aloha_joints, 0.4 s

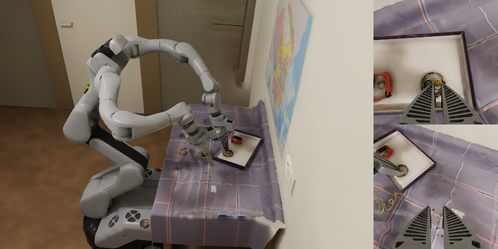R joints 21 -74 -79 -118 115 -56 -37, 518 -222 117, 37 16 -91, 41 -91 0, 29. L joints -41 11 119 -68 -138 38 34, 599 -12 32, 29 -10 -95, -41 -91 -3, 14. Camera 539 -1547 1255, -9 82 -56, 99 11 0
[-0.715, 0.200, 2.082, -1.190, -2.400, 0.662, 0.596, 0.12, 0.360, -1.300, -1.370, -2.063, 2.013, -0.981, -0.644, 0.24]

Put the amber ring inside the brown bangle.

[-0.715, 0.197, 2.084, -1.185, -2.391, 0.666, 0.585, 0.23, 0.360, -1.300, -1.370, -2.063, 2.013, -0.981, -0.644, 0.25]
